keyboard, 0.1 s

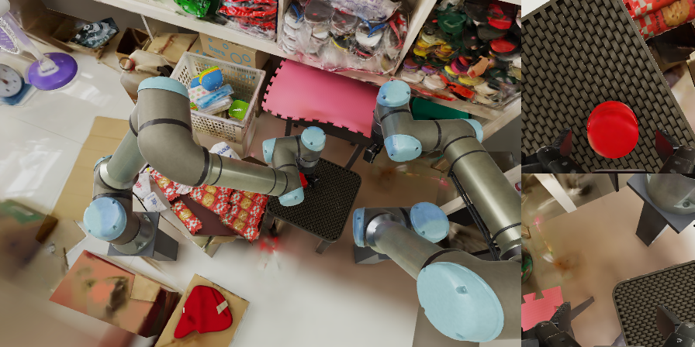R 389 905 473, 21 98 -2, -68 13 -72, 88. L 151 1102 465, 0 100 0, -55 0 83, 87. Camera 1064, -1 92 40, 100 2 0

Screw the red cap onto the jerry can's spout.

L> f3
